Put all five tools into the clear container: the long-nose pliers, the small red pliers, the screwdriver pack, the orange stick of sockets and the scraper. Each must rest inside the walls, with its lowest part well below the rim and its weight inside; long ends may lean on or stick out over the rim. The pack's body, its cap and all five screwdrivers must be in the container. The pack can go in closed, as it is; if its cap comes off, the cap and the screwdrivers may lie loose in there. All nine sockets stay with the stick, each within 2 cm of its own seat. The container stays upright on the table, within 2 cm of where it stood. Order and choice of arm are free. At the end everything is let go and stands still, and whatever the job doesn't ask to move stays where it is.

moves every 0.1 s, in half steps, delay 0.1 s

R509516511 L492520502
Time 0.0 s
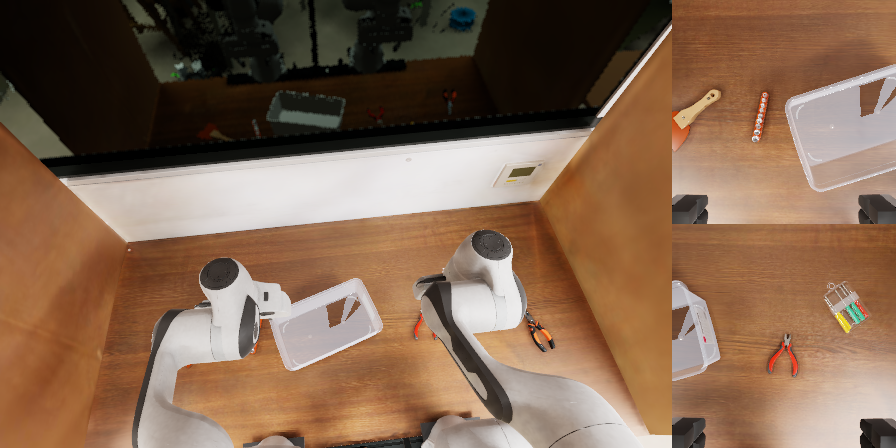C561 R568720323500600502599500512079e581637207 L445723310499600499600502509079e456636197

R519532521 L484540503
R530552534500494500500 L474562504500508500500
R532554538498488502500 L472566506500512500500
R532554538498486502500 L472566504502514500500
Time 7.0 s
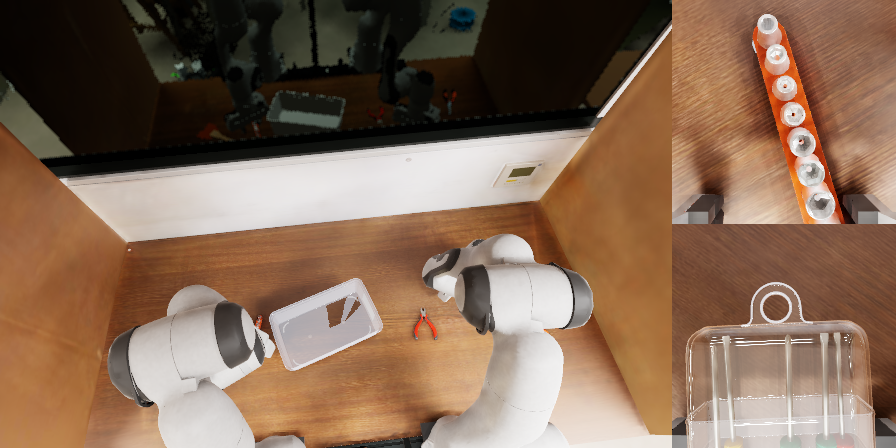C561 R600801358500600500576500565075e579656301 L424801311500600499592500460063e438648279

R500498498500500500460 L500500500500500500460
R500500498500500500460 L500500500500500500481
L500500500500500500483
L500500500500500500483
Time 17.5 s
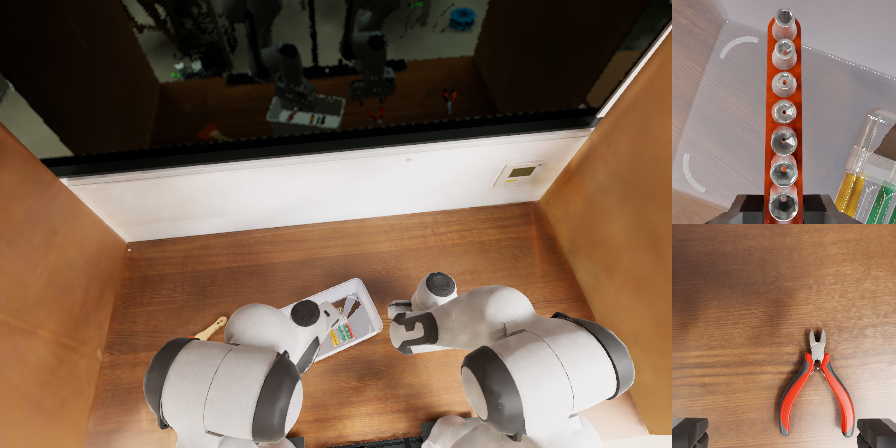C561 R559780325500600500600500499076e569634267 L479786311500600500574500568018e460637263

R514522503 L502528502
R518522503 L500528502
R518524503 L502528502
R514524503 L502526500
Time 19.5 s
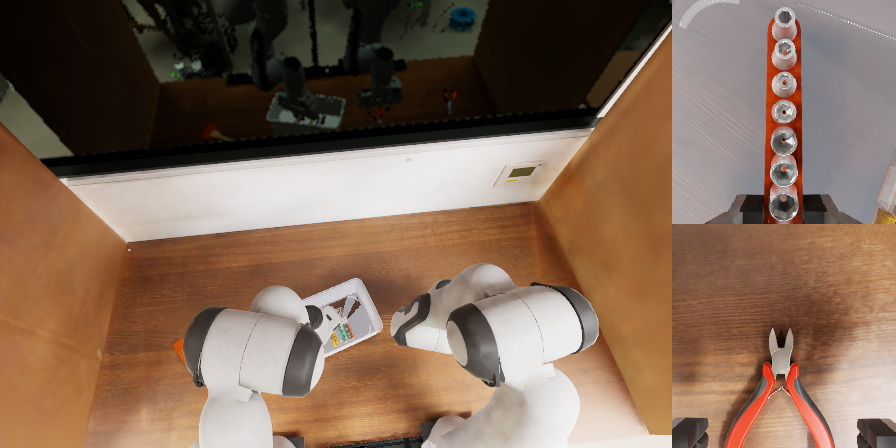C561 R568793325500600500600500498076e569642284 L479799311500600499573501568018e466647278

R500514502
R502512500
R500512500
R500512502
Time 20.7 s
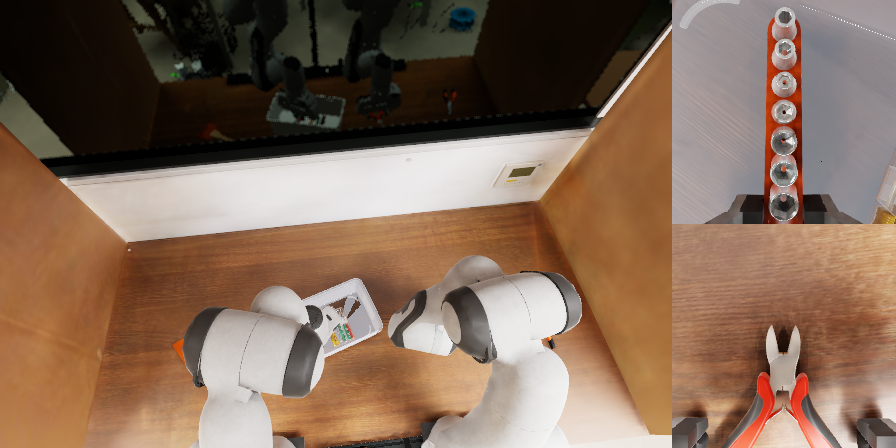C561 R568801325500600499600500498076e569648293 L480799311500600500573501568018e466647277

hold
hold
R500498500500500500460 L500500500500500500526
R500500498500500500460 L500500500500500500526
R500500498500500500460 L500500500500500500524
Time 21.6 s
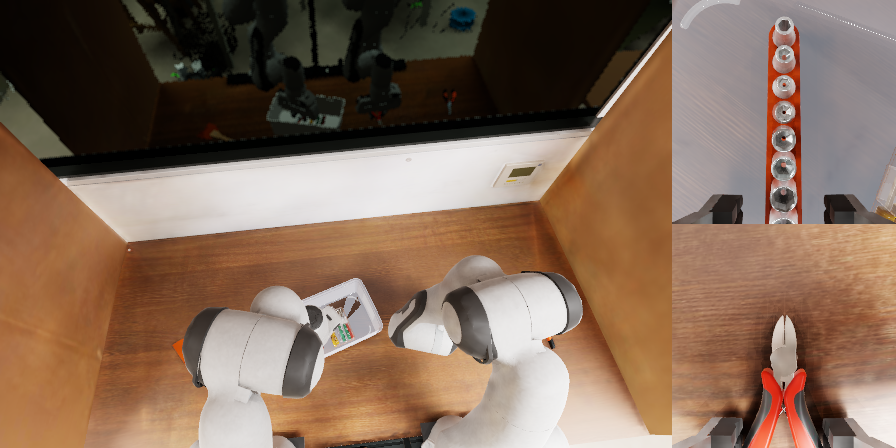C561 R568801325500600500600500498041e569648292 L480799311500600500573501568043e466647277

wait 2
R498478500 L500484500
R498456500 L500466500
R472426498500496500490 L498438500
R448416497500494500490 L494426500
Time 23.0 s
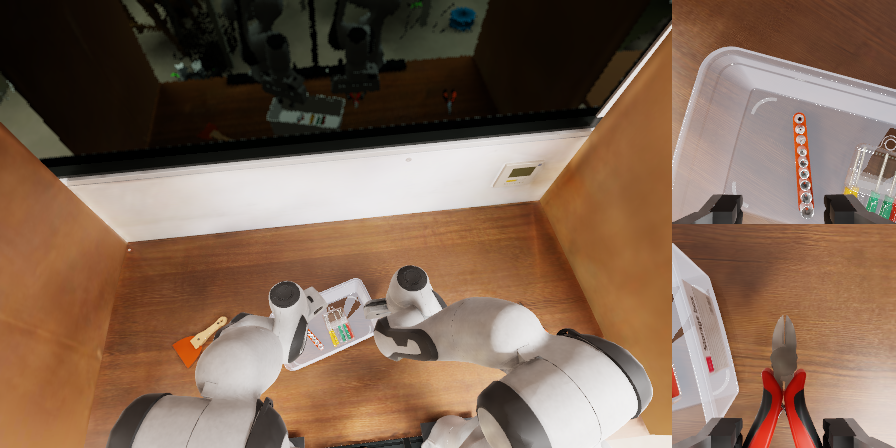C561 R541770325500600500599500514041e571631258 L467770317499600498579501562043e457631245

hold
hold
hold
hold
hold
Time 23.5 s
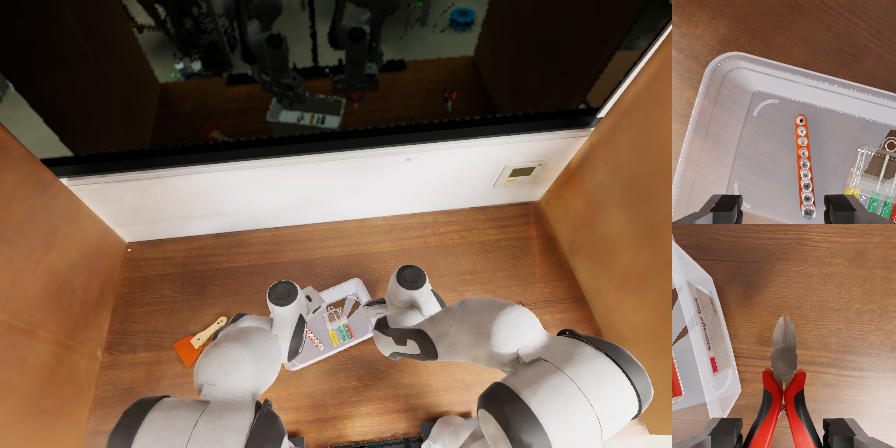C561 R540769325500600500599500514041e571631258 L467770317500600498579501561043e457631245

hold
hold
R478500501 L478498503498508500500
R458500501500498500490 L458494505498514500500
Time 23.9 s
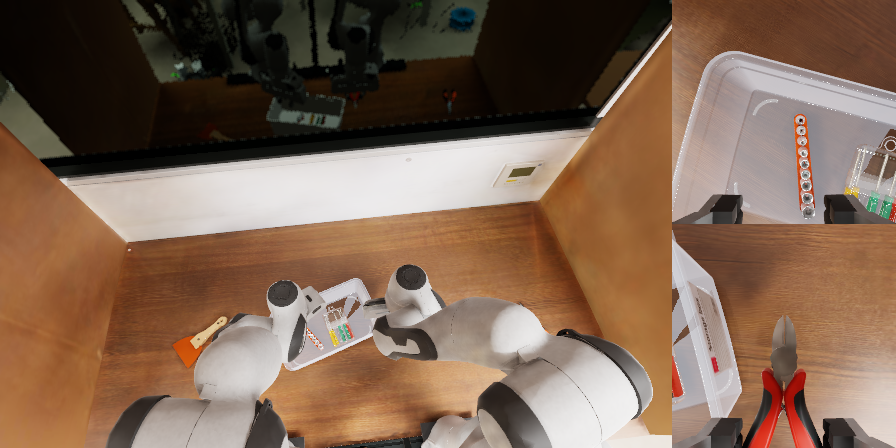C561 R540769325500600500599500514041e571632258 L466770317500600498580501560043e456631245

R436502502500494498490 L435492508496520500500
R432504504500492498490 L431490508496526502500
R430504504500490500490 L430492506494530502500
R432504504500488500490 L429492508492532502500
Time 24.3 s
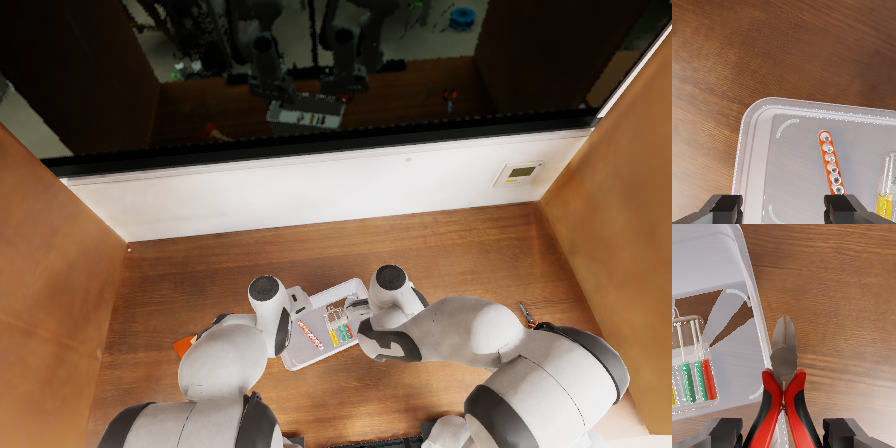C561 R527769326500600500598500519041e566633260 L454769318499600496589503546043e454631245

R434512504500486500490 L429494508492534502500
R434516504500486500490 L429496510492536502500
R434526504500486500490 L431502508492538500500
R436530504500486500490 L435502508492538500500
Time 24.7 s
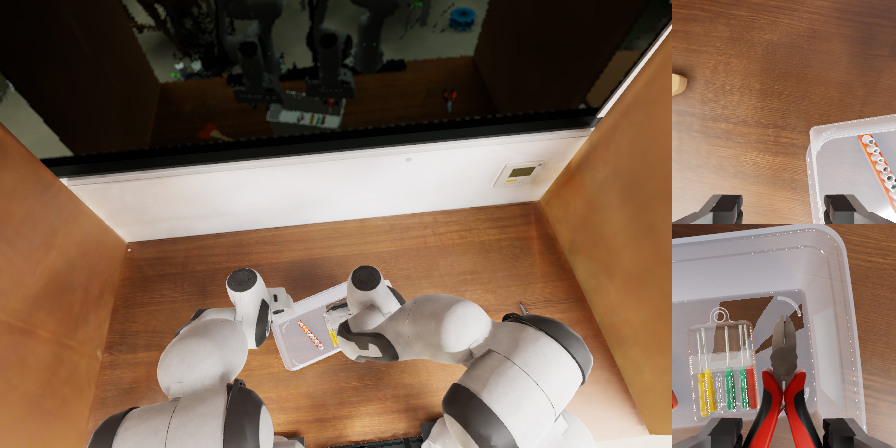C561 R514771326500600500596500528041e559635263 L441768319497600492597505524043e451631246

R442540504500488500490 L437502508492538502500
R446544505500488500490 L437504506492538502500
R460540504500492500490 L435508508492536502500
R472534502500496500490 L437512508494536502500
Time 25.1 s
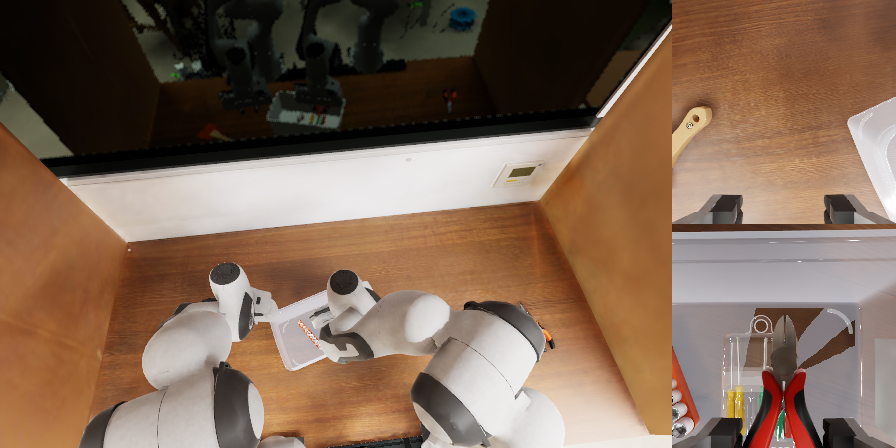C561 R501779326501600500592500539041e549640269 L426769321494599487600505492043e447633251

R484528501 L437516508492538502500
R488528501 L439518506492538502500
R490528501 L437524506492536502500
R492528502 L437528506494538502500
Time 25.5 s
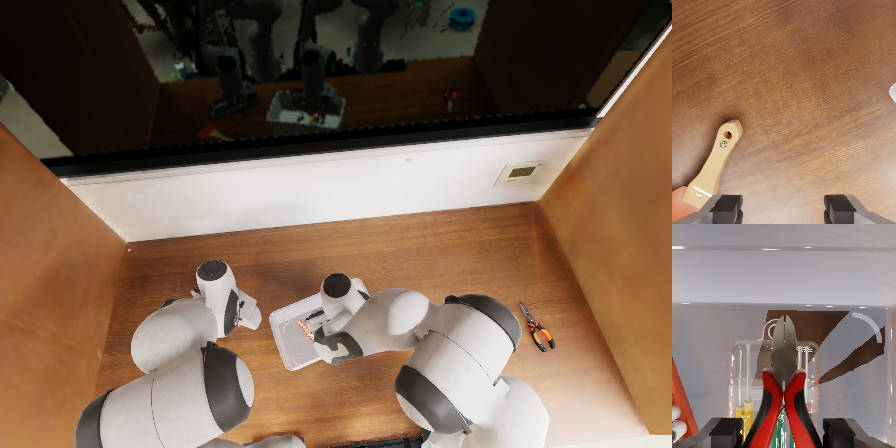C561 R498785326501600500592500540041e544644273 L414773322490598484593504464043e442635257

R494530502 L439536506494538502500
R496530502 L439540506494534502500
R498532502 L455534507496526502500
R498532502 L468524506498518502500
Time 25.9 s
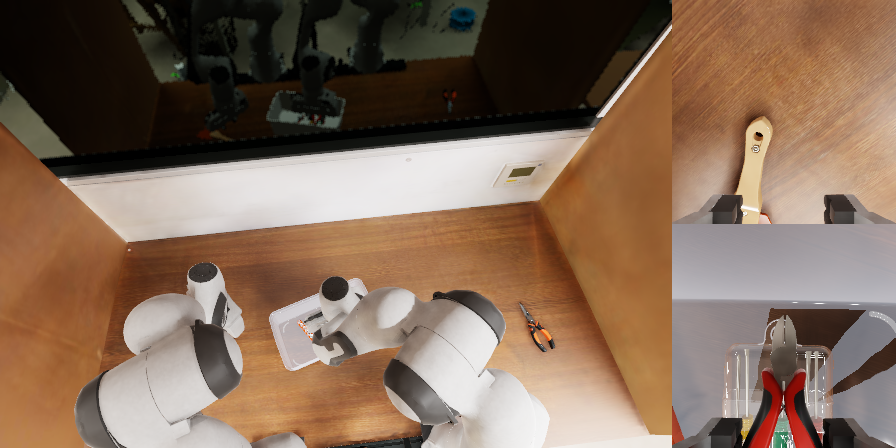C561 R497790326501600500592499540041e540648276 L402781323485597483581502441043e437640265

R500520502 L478518503498514502500
R498508502 L478520503498512502500
L480524503498510500500
L484524501498510500500
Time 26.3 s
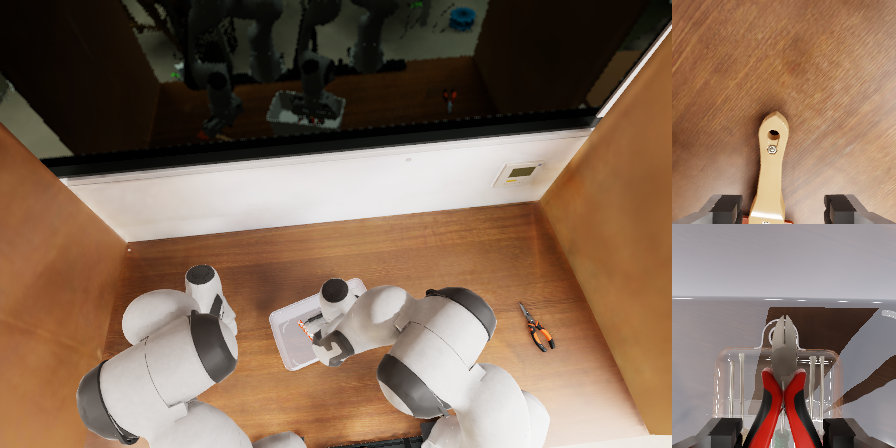C561 R496793327501600500592499540041e538650278 L398785324483597483574501433043e434643270

L488512501498506502500
L490510501500504502500
L492510502500504502500
L492516502498506502500
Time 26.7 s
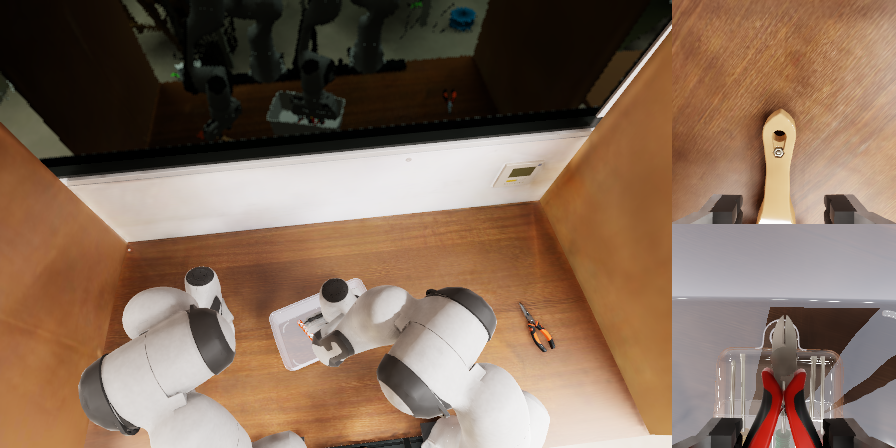C561 R496793327501600500592500540041e538650278 L396789324482597483571500429043e432645272

L494510502
L496508504
L496508500500504500500
L494514500
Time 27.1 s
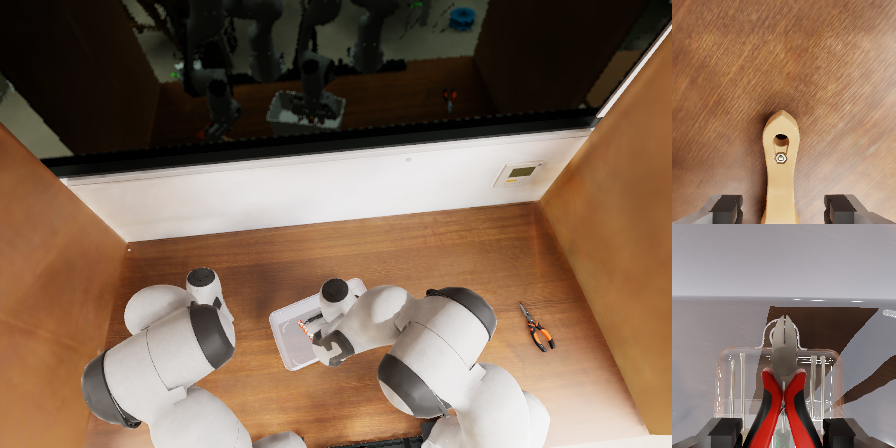C561 R496793326501600500592500540041e538650278 L395791324482597482569500427043e431647274

L494512500500504502500
L494504502
hold
hold
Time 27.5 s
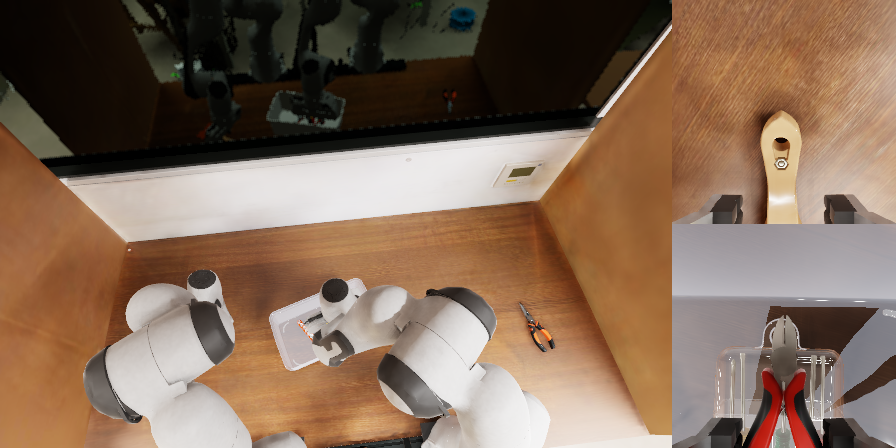C561 R496793326500600500592500540041e538650278 L395793324481597483567500426043e431648276

hold
hold
hold
hold
hold
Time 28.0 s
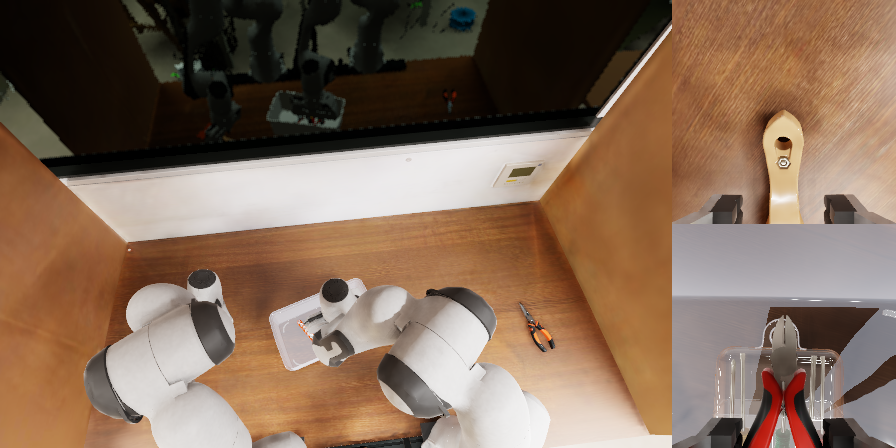C561 R496793326500600500592500540041e538650278 L394793324481597483567500426043e431648276

hold
R500500500500500500538
R500500500500500500538
R500500500500500500537
R500500500500500500516
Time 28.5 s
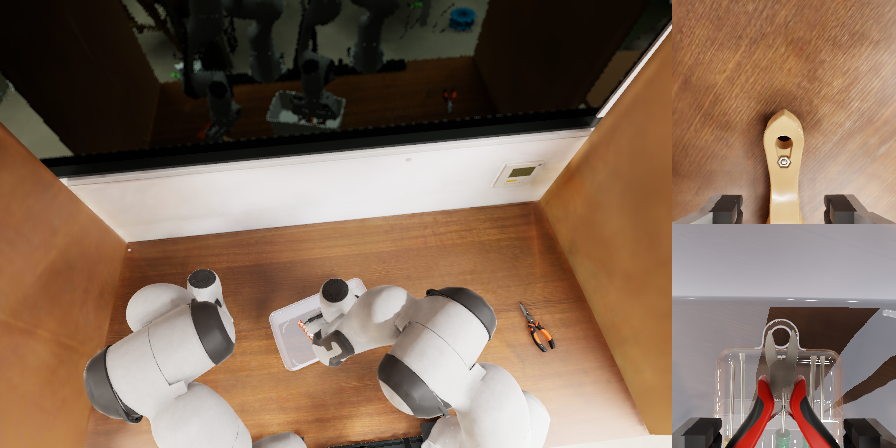C561 R496793326500600500592500540071e538650278 L394793324481597483567500426043e431648276

hold
hold
hold
hold
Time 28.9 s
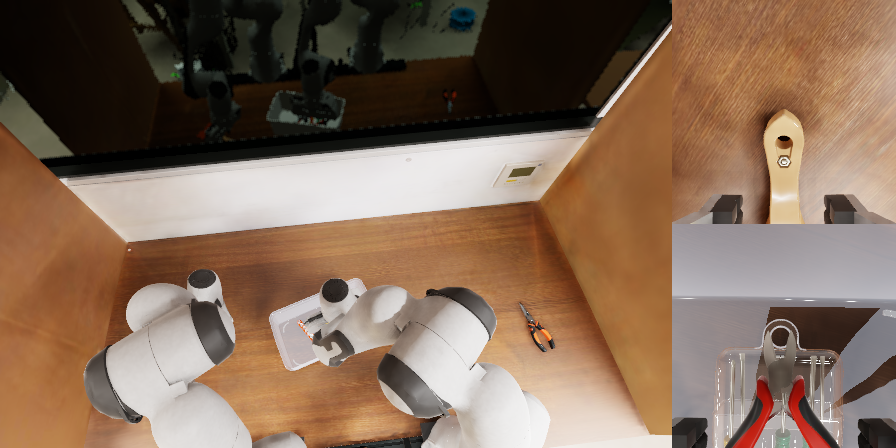C561 R496793326500600500592500540077e538650278 L394793324481597483567500426043e431648276

hold
R502478500
R502456500
R518422499
R534410496
R568416494
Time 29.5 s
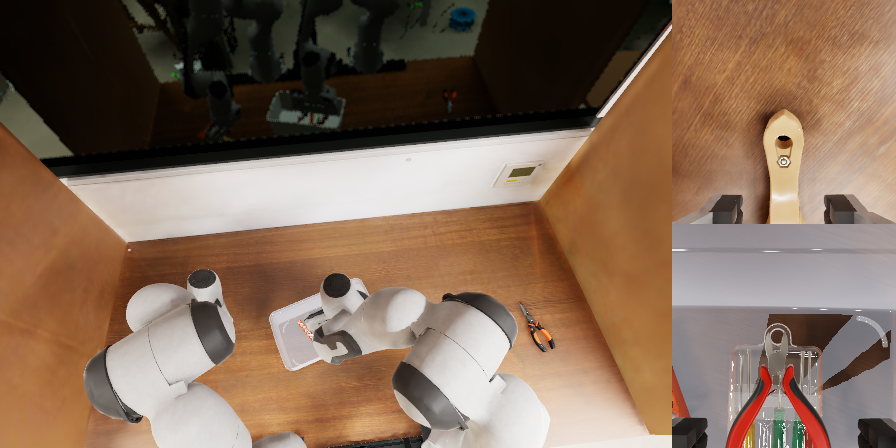C561 R498783327500600500592500540077e545643273 L394793324481597483567500426043e431648276

R590430496
R590458500
R572472498500502500500
R560488498
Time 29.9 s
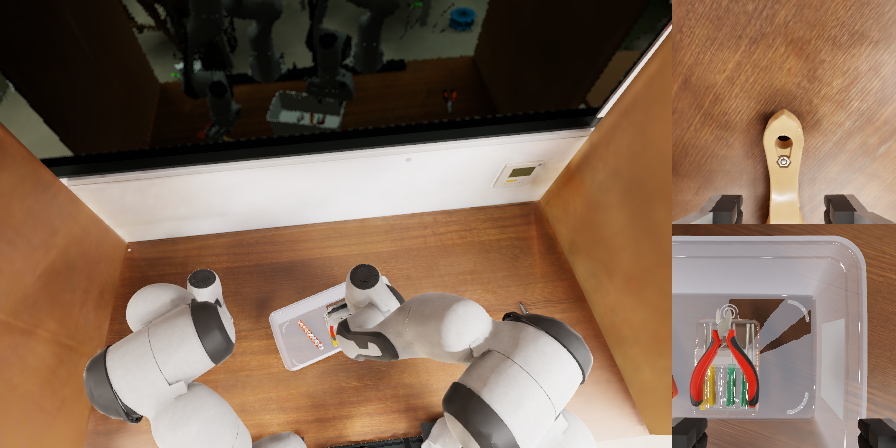C561 R515770326500600500592500539077e560634263 L394793324481597483567500426043e431648276

R568490500
R572496502
R570502500502502500500
R566512500
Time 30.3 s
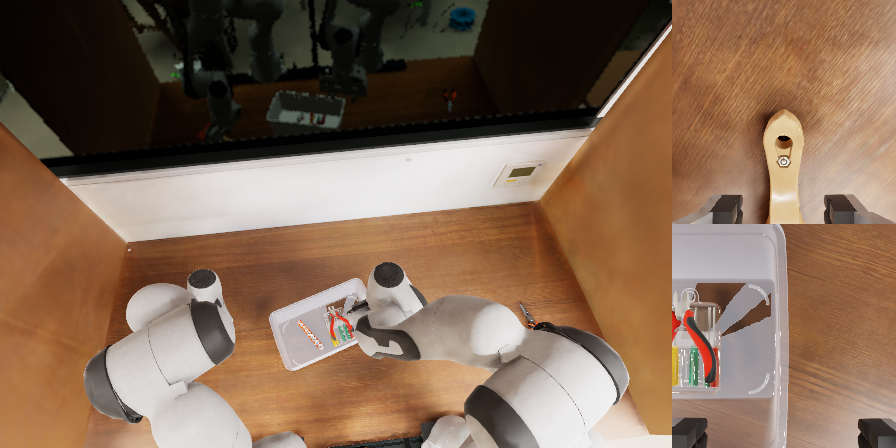C561 R529768326500600500592500538077e567632260 L394793324481597483567500426043e431648276

R568516500
R568518500500502500500
R566516500
R566516500500502500500
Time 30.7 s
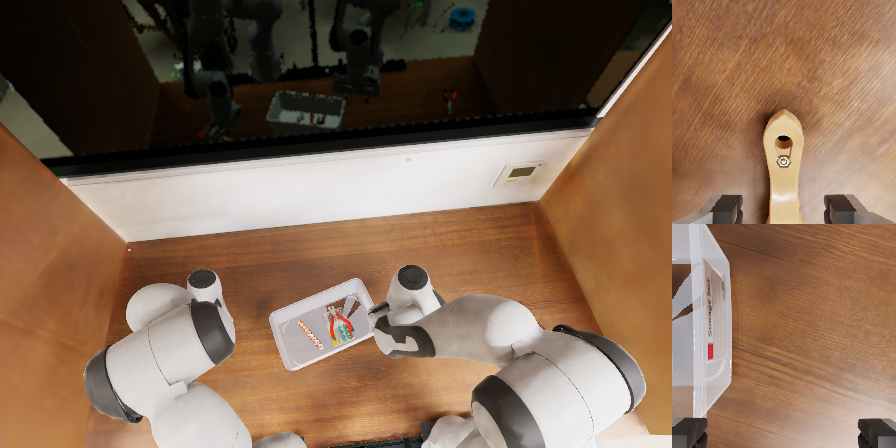C561 R544772326500600500593500537077e570632260 L394793324481597483567500426043e431648276

R566516502
R568518500500502500500
R568518500
R568518498500502500500
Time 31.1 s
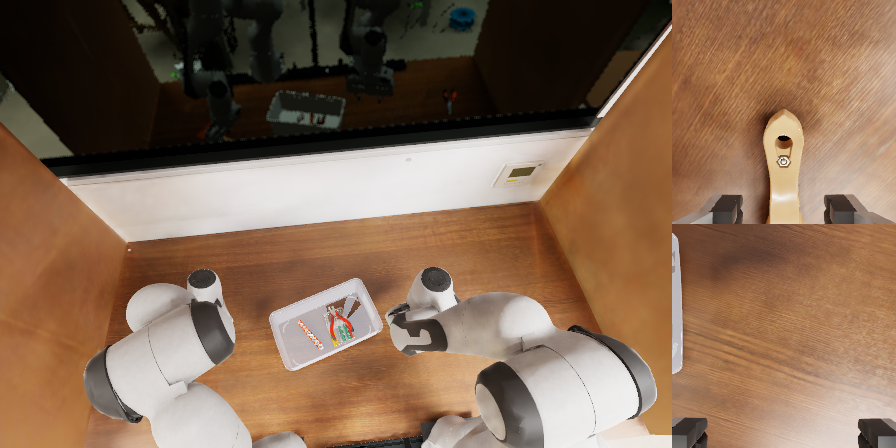C561 R558775326501600500593500536077e573632262 L394793324481597483567500426043e431648276

R568516500
R568516498500502500500
R568514500
R568514498500502500500
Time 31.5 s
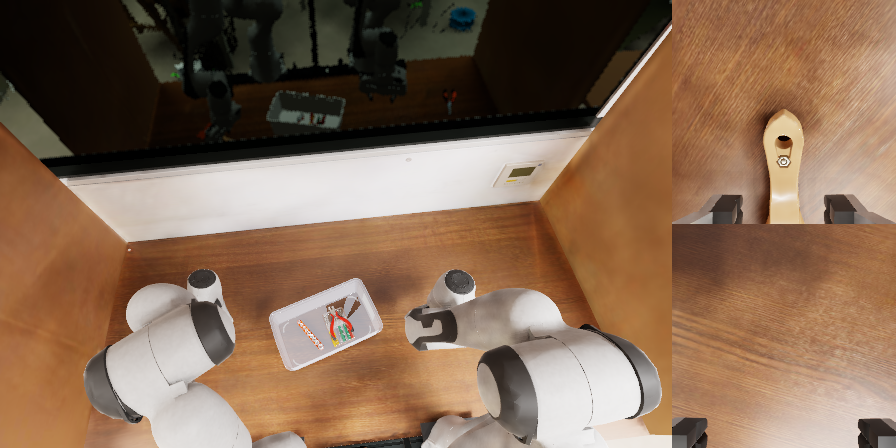C561 R570777326500600500594500534077e574633264 L394793324481597483567500426043e431648276

R568512498
R568514498500502500500
R570512498502504500500
R570514500
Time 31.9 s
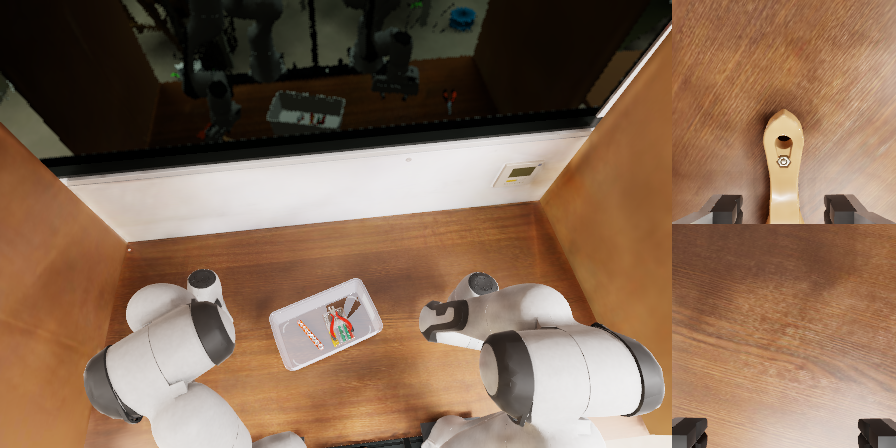C561 R585780325500600500594500533077e577634267 L394793324481597483567500426043e431648276

R568512500
R568512500
R568512500500502500500
R568514498
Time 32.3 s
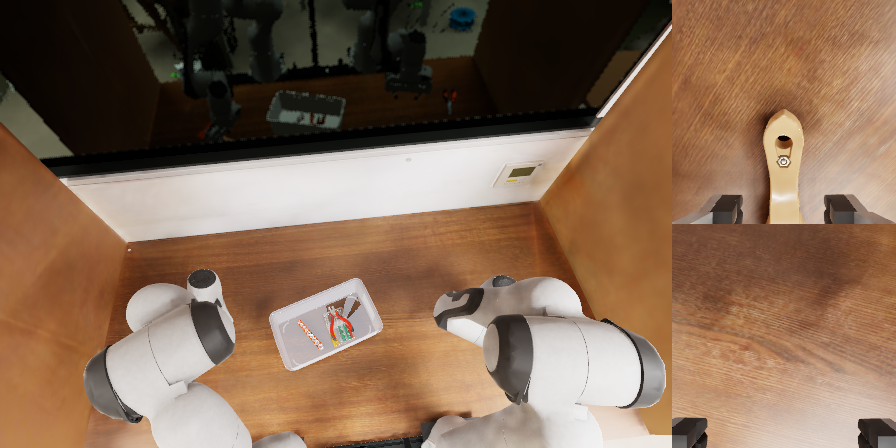C561 R601782324500600501595500532077e580636272 L394793324481597483567500426043e431648276

R568514500
R568512500500502500500
R568512500
R568512498
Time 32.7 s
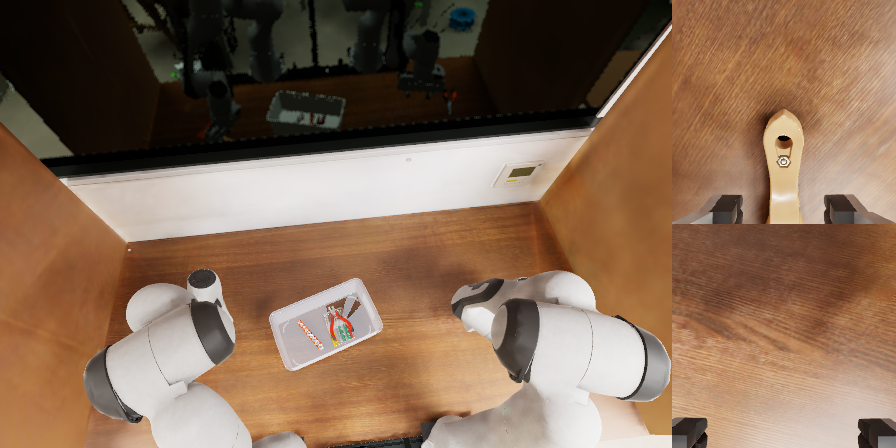C561 R616785323501600501595499530077e585638276 L394793324481597483567500426043e431648276

R568514500
R568514500498502500500
R568514500
R568514500
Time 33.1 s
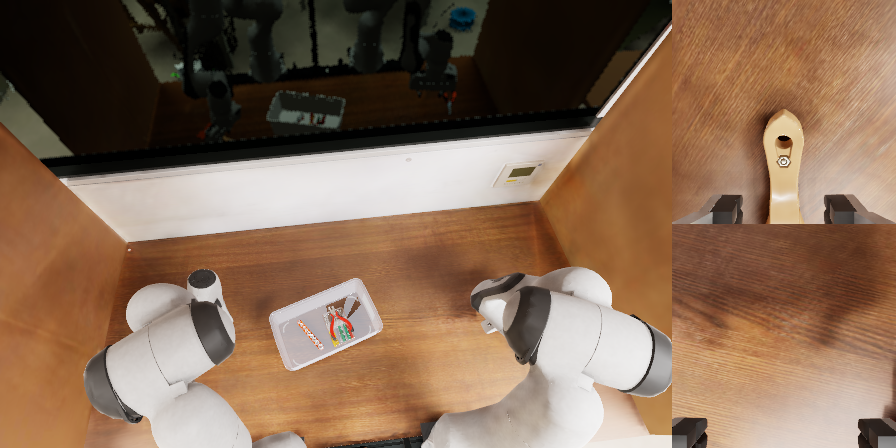C561 R630787322501600500596499530077e591641280 L394793324481597483567500426043e431648276

R570512498
R558512500
R544510501
R532510502
